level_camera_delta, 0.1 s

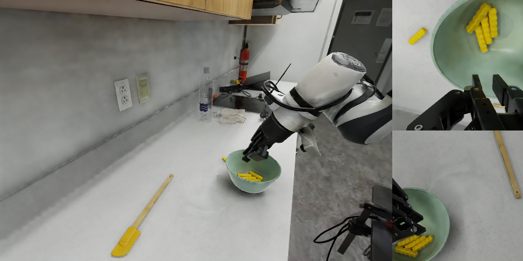R 164 349 497, -41 87 28, -29 17 -94, 21. Camera 456, 0 47 88, 100 -1 0

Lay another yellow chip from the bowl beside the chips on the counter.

R485529500508489504501
